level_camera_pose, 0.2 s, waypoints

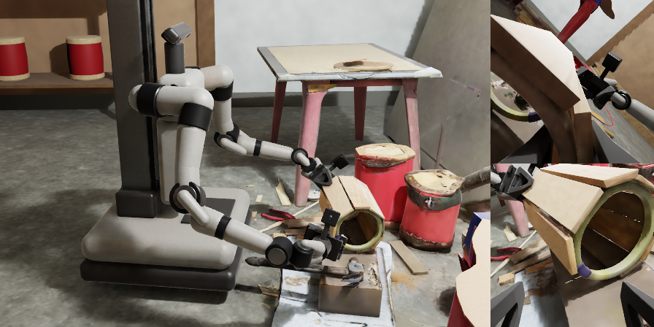R 246 721 1386, 39 8 92, 89 22 -39, 69. L 296 691 1670, 19 -10 -98, -69 -73 -6, 25. Base. Camera 957, 0 34 94, 100 0 0
R561680596539508592589522461069 L574673668519490402431427494025 B500500500

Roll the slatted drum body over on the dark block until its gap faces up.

R561680596539508592589522461068 L576672668514492401440420498000
